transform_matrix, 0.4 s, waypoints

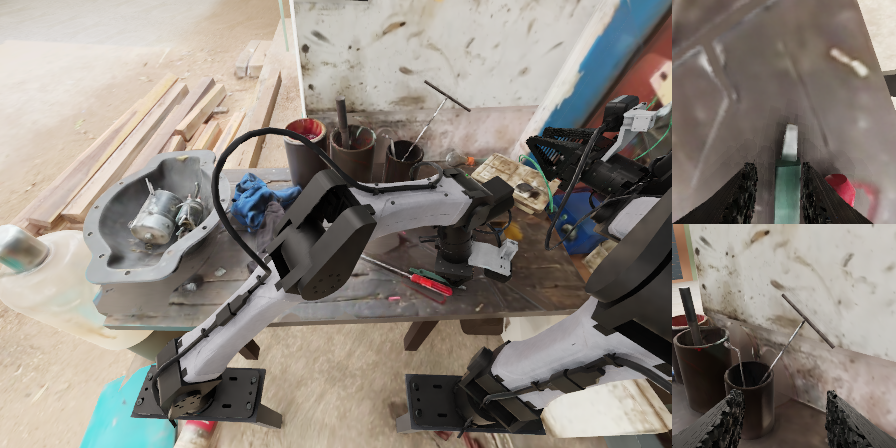R 367 -355 275, 82 58 0, 58 -82 0, 44. L 228 -253 24, -12 -28 -95, -94 34 1, 26. Camera -67 -17 575, 62 4 -78, 4 -100 -2
right matrix: 0.002 0.576 0.818 0.367 -0.001 -0.818 0.576 -0.355 1.000 -0.002 -0.001 0.275; gripper: 0.044
left matrix: -0.320 -0.940 -0.117 0.228 -0.898 0.340 -0.281 -0.253 0.304 0.015 -0.953 0.024; gripper: 0.026

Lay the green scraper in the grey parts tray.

right matrix: 0.003 0.576 0.818 0.367 -0.002 -0.818 0.576 -0.355 1.000 -0.004 -0.002 0.275; gripper: 0.046
left matrix: -0.328 -0.937 -0.119 0.224 -0.892 0.348 -0.287 -0.254 0.310 0.012 -0.951 0.007; gripper: 0.025
